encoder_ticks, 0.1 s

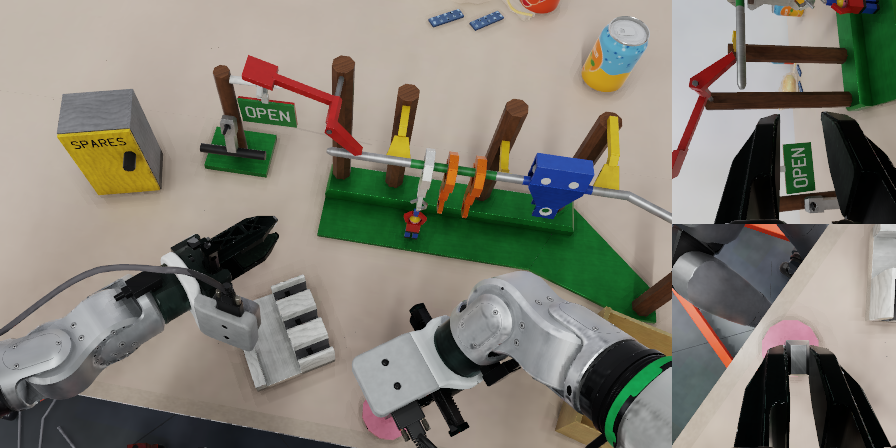R joints -114 -71 122 -15 44 -11 60, 196 -89 89, -31 39 -87, 78 62 0, 11. L joints -27 69 -41 -38 23 18 -3, 316 65 138, 78 -61 -16, -19 1 -98, 23. Camera 75 -59 662, 45 10 -89, 22 -97 0
756,1242,3438,1879,2544,1919,2735,11,1740,2828,1586,1619,2307,2255,2019,23

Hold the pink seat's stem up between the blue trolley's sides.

680,1201,3423,1875,2623,1973,2783,0,1719,2784,1518,1651,2428,2202,2055,23
